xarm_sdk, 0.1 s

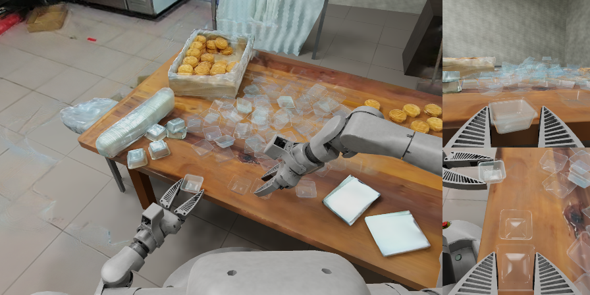R 505 -86 61, 22 45 -87, 90 -44 0, 54. L 530 144 19, 84 -54 -3, -54 -84 0, 73. Camera -58 38 848, 68 0 -73, -2 -100 -2
right.set_servo_cartesian([504.8, -86.0, 61.0, 179.8, -29.9, 63.9])
right.set_gripper_position(382)
left.set_servo_cartesian([529.9, 144.1, 19.4, 179.5, -88.0, -32.0])
left.set_gripper_position(519)

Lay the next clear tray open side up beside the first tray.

right.set_servo_cartesian([500.5, -88.6, 49.0, 180.1, -29.7, 64.0])
right.set_gripper_position(362)
left.set_servo_cartesian([530.0, 144.0, 19.5, 180.3, -88.0, -32.9])
left.set_gripper_position(478)
